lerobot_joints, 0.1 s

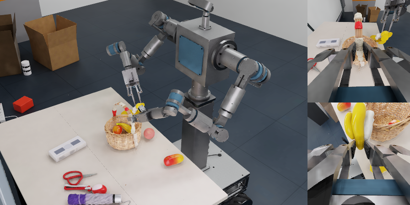R joints 130 -77 -97 -102 62 117 -20, 367 -110 134, 9 60 -79, 88 -43 -23, 22. L joints -125 -86 111 -99 -62 91 39, 515 68 211, 9 -81 -58, -99 -11 0, 18. Camera 1204 1305 1275, -46 -69 -56, -83 56 0
{"right_j1.pos": 130.3, "right_j2.pos": -76.6, "right_j3.pos": -97.3, "right_j4.pos": -102.2, "right_j5.pos": 62.2, "right_j6.pos": 116.5, "right_j7.pos": -19.6, "right_grip.pos": 24, "left_j1.pos": -124.7, "left_j2.pos": -86.0, "left_j3.pos": 111.1, "left_j4.pos": -99.5, "left_j5.pos": -61.9, "left_j6.pos": 90.7, "left_j7.pos": 39.4, "left_grip.pos": 19}

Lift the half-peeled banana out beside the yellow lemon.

{"right_j1.pos": 129.4, "right_j2.pos": -75.4, "right_j3.pos": -101.2, "right_j4.pos": -98.0, "right_j5.pos": 60.3, "right_j6.pos": 116.3, "right_j7.pos": -22.7, "right_grip.pos": 0, "left_j1.pos": -124.7, "left_j2.pos": -86.0, "left_j3.pos": 111.1, "left_j4.pos": -99.5, "left_j5.pos": -61.9, "left_j6.pos": 90.7, "left_j7.pos": 39.4, "left_grip.pos": 0}
